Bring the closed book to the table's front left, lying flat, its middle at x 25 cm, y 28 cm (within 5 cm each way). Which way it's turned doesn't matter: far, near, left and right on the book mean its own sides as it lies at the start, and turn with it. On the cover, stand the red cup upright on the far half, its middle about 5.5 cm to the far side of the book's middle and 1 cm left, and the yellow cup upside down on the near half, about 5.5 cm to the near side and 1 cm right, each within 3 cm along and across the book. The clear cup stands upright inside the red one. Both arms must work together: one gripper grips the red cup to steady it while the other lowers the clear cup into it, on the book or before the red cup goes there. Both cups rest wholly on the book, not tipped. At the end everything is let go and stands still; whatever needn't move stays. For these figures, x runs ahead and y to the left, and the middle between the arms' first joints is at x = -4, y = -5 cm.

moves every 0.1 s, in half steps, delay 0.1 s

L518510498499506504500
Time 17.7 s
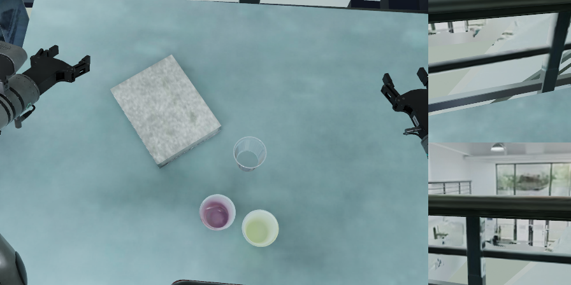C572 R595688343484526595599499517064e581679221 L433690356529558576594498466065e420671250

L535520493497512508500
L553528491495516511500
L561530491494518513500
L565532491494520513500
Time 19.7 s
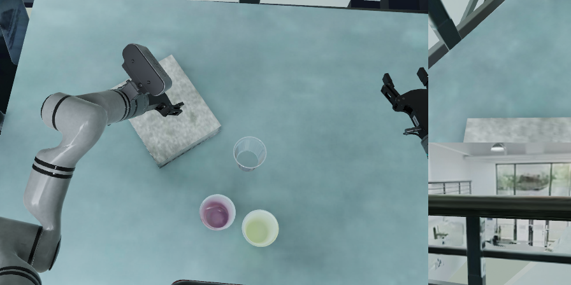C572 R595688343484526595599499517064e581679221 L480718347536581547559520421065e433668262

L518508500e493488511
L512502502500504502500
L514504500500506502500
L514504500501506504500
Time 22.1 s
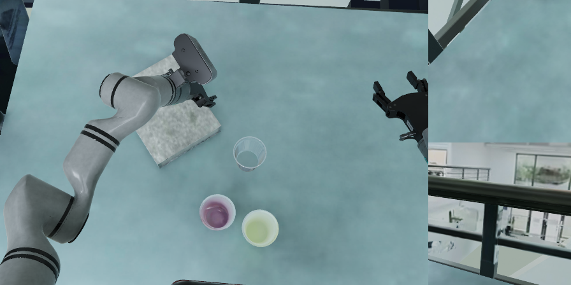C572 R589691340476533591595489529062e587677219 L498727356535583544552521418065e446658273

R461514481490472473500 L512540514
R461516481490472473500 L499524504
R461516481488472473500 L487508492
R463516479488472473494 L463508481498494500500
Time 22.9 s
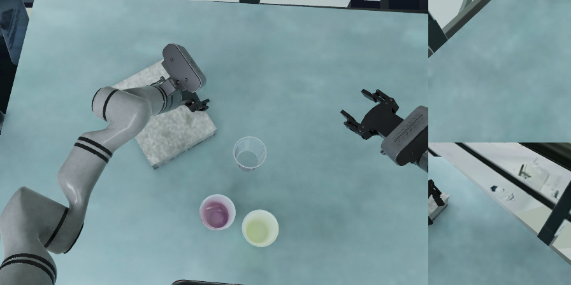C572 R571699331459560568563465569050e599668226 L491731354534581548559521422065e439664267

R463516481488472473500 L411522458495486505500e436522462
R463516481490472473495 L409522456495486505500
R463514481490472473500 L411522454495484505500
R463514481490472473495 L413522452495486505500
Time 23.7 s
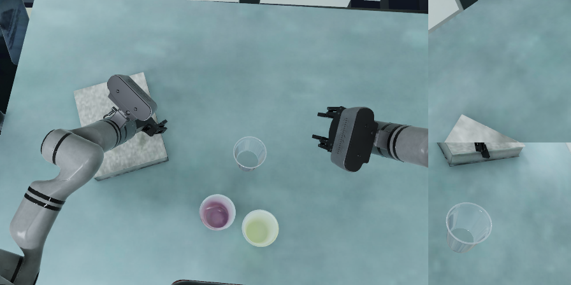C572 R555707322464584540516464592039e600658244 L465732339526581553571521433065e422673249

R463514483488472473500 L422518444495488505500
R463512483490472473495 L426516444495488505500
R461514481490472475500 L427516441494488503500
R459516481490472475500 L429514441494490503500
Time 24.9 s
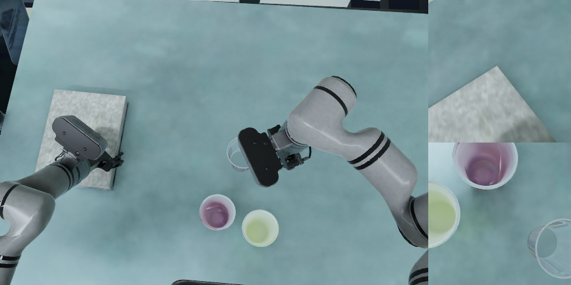C572 R536716312495599510457489590026e577646269 L444732322518583553578521441065e412674229

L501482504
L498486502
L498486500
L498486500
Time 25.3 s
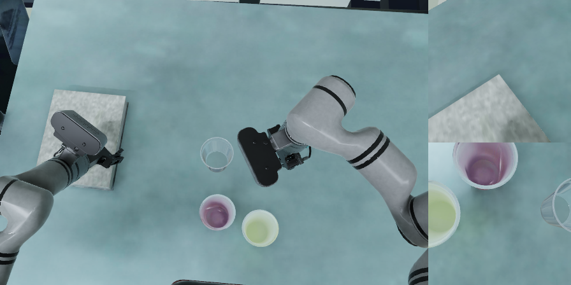C572 R536715312495599510457489590026e577646269 L444728322518583553578521441065e412673231

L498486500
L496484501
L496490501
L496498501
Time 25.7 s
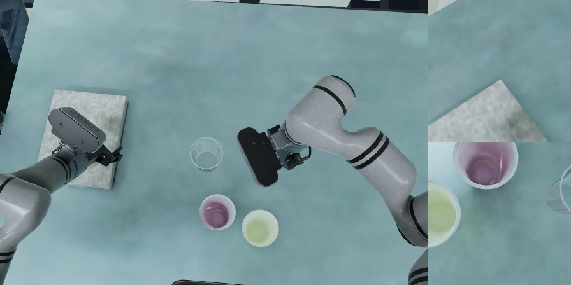C572 R536715312496599510457489590026e577646269 L444726323518583553578521441065e411673232

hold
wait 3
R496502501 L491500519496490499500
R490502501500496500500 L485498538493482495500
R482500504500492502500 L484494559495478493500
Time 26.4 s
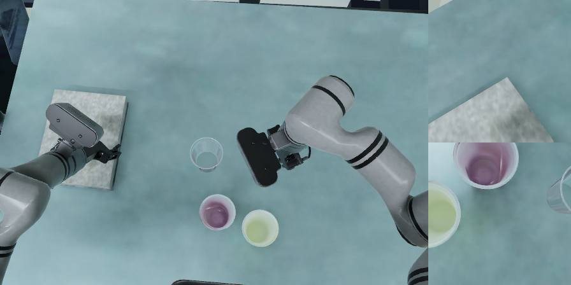C572 R536716312496599510457489589026e576645269 L443726325516584552581518445065e412672235

R477500507500492502500 L483496565493476493500
R473500506500490502500 L483496567491474493500
R471500506500488502500 L483494569491474493500
R471500506500490500500 L481492569493474493500
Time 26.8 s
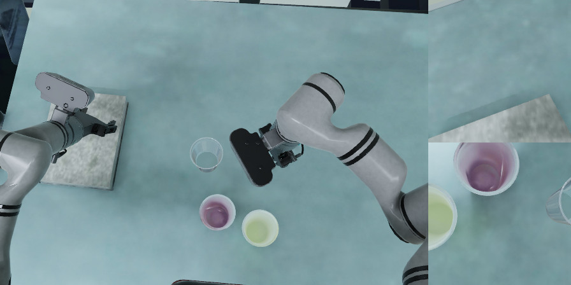C572 R532716313495599510450489586026e573645270 L438726338511586549591510461065e415669249

R469500506500490500500 L482490571493474493500
R469500506500488502500 L482492573493474493500
R471500506500488502500 L482490573493474493500
R471500506500490502500 L486504562495480495500
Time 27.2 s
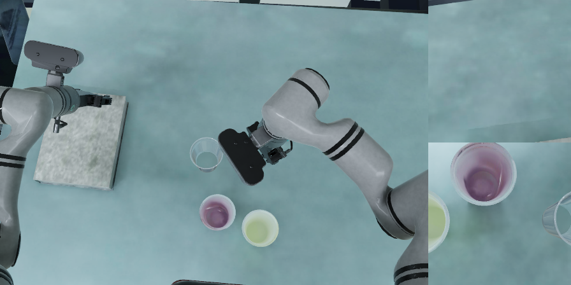C572 R526716314494599509444489582026e568643272 L434726351507589544598502480065e420662263

R469500506500490502500 L491518554497484496500
R469502506500488500500 L499534535500492498500
R468500504500488500500 L505536523
R468500504500490502500 L506544511
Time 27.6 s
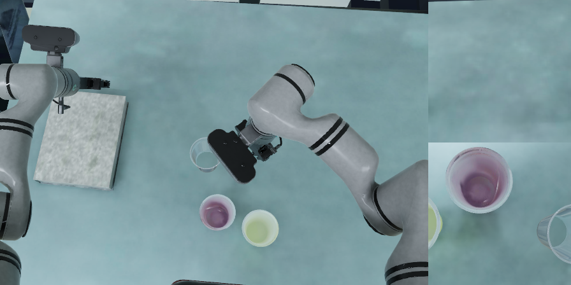C572 R521716316494599508437490577026e564642273 L431731360504590543599500489065e426655272

R469500506500490502500 L507544505
R471500506500490502500 L505524489498500500500
R473500506500490502500 L504508473496500501500
R478500505500494502500 L491508453488500502500
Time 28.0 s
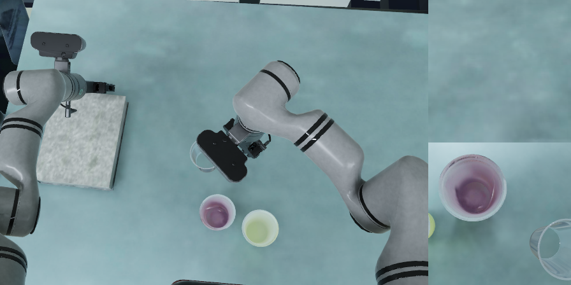C572 R516717317493599508431489572026e559640274 L433736360505590543599500489065e429655273

R480498503500496502500 L485514433480500503500
R488498502 L486510429478500503500
R492498501 L484510430478498503500
R496500501 L482510430480498503500
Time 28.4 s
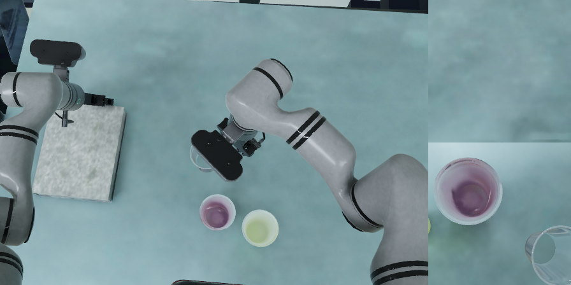C572 R514717317493599508429489570026e556639274 L432737350505594533599499489065e426658270

R496500501 L482508430480500505500
L482508428484500504500
L484508430488500502500
L484512431492498501500
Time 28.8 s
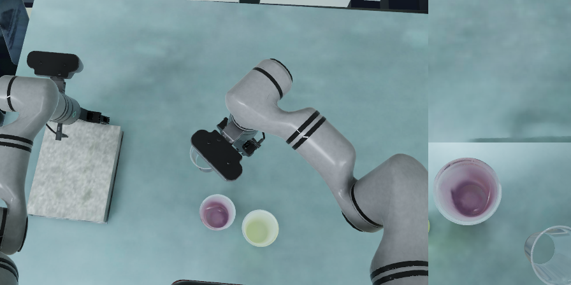C572 R513717317492599508429489570026e556639274 L430736336503597523599500488065e422660265

L489512435494498501500
L492506471
L494500503
L500468514
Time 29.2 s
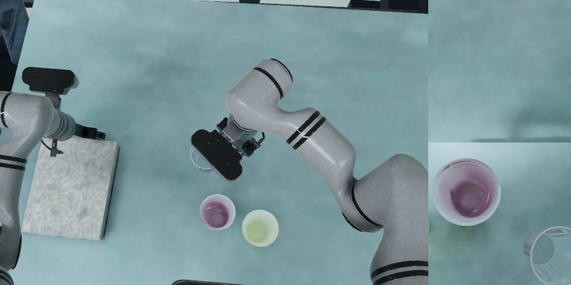C572 R513717317492599508429489570026e556639274 L429737330502598520599500489065e420663261

L504444512
L499462504
L505472495504502499500
L512470488506504499500
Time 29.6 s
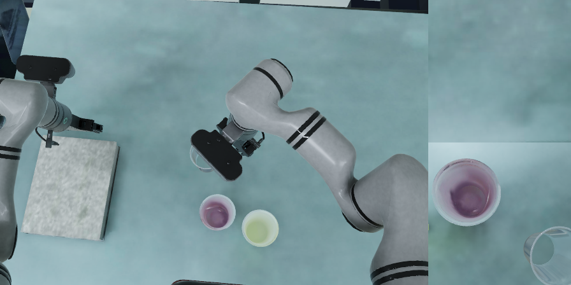C572 R513717317492599508429489570026e556639274 L430728332503598522599500488065e419661263

L508474485506504499500
L504484483
L506492485504502499500e502516484
L506496487504504499500e503518481
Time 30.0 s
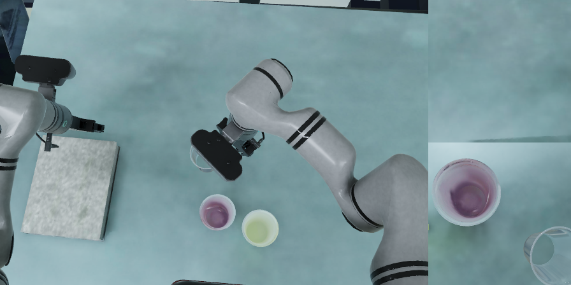C572 R513717317492599508429489570026e556639274 L432724330504597526599500486065e418662261

L506500483502502500500
L506498485504502499500
L506498485504502499500
L504500485504502499500
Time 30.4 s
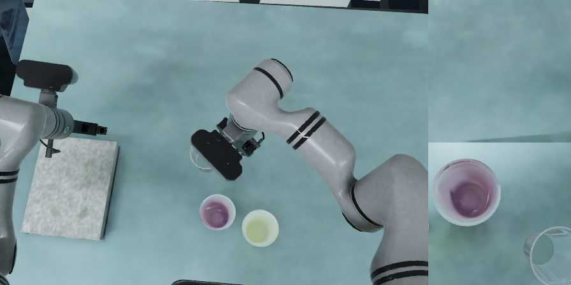C572 R513717317492599508429489570026e556639274 L434722328505595529599500483065e418665258

L503502490
L499506492
L497506494
L497506494
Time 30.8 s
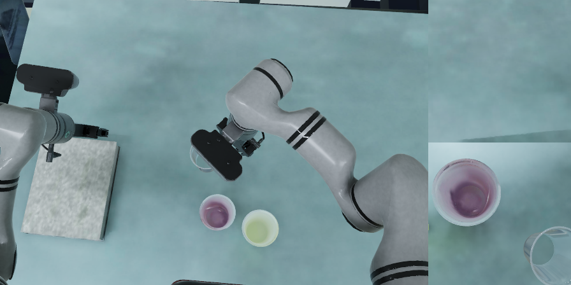C572 R513717317492599508429489570026e556639274 L435721327506595531598500482065e418666256

L497504494
L497504496
L497504496
hold
hold
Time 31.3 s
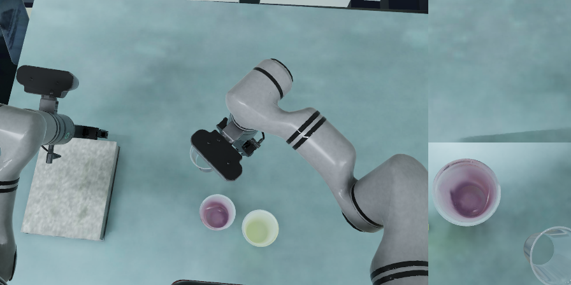C572 R513717317492599508429489570026e556640274 L435722327505595531598500482065e418667256

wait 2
R488504484 L514502488506504497500
R473508467 L531504476511510492500
R468520456 L543510462515514490500
R468526456 L548512455516514488500
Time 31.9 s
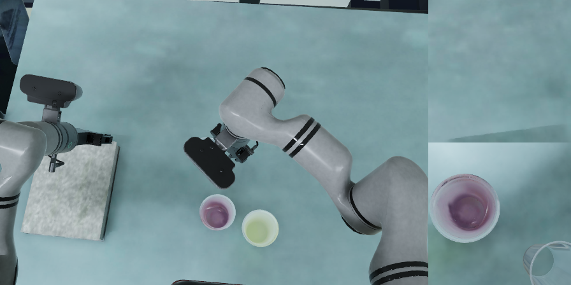C572 R508718312491599508430488570026e556642273 L440722323511592537597498476065e418671247

R478536471500498498495 L550514451516514488500
R488544486500498498495 L550512453516512488500
R495546497500500498493 L550510453518512487500
R498542500500500498495 L548510453518514487500
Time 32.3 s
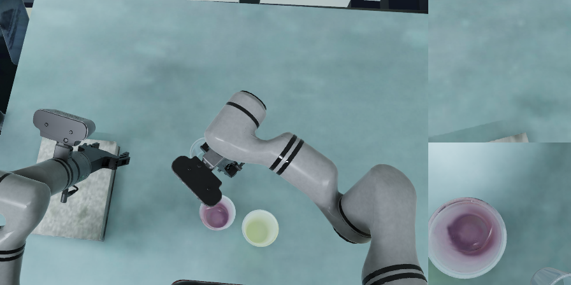C572 R505725309492599508429488570021e554646271 L449724315521586546594495466065e419677232

R500524502500500500480e498496502 L548512453516512488500e502502401
R502508500500500500482e505490505 L550510453516512488500e496492402
R503498504500500500492 L546510453518514487500
R501498504 L542510454518512487500
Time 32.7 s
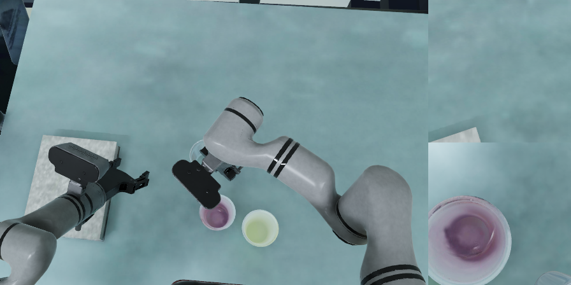C572 R504729308492599507429489570003e553646271 L461725305534577554588493454065e421678212

L544510453516510488500
L546508455516512488500e488466429
R504480497 L544508455516512486500e474460441
R507462493 L540510452516512488500
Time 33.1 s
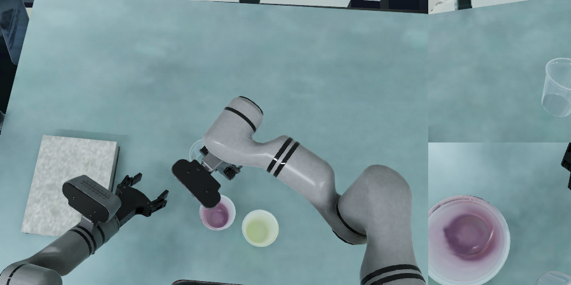C572 R504728308492599508429489570003e554645271 L473727295549563560581493442065e420672195

R509446491 L540512452516510488500
R511438488e522466515 L540512454517512490500
R514436486e524464515 L538512456517512490500
R516440486 L531510463511510492500
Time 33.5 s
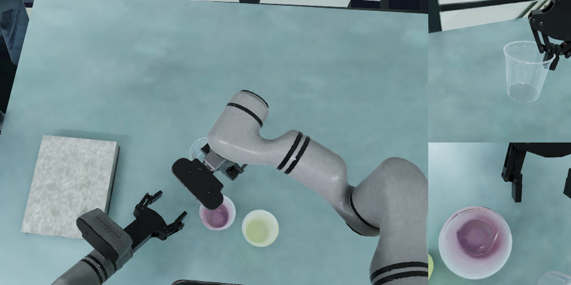C572 R506718306491599507429489570003e557641273 L482728286559552562575496433065e415666190

R511466492 L511510480505504493500e538508470
R506486497 L511500490500498488500
R511482488 L520500485505502491500
R512472482 L525504478509506493500
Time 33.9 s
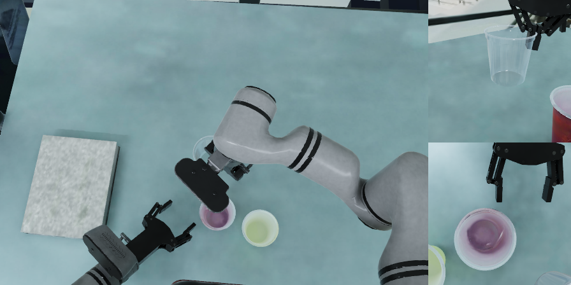C572 R507711304492599508429489569003e560638274 L486729282564546562571498429065e417665188

R514472484 L525502478507504491500
R512478486 L520500485505502491500
R512488488 L516502488505502493500
R512494488 L511502490503502495500
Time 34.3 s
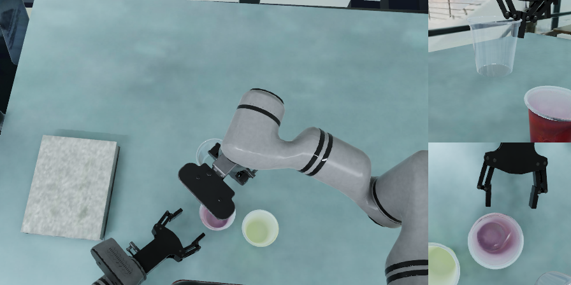C572 R509706301492599508429489569003e563637275 L491730277568539562567499426065e425667184

R511496488 L509500493503502495500e504502501
R509496489 L507500493504502497500
R508496487 L511500490503504495500
R510496486 L513500492503504495500
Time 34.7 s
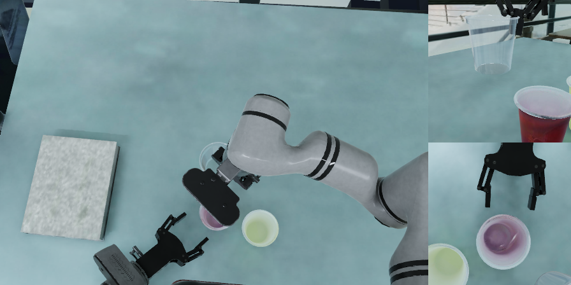C572 R511705298492599508429489569003e565637274 L493731275570536561566500425065e427668184

R509496493 L506500497
R506498497
hold
hold
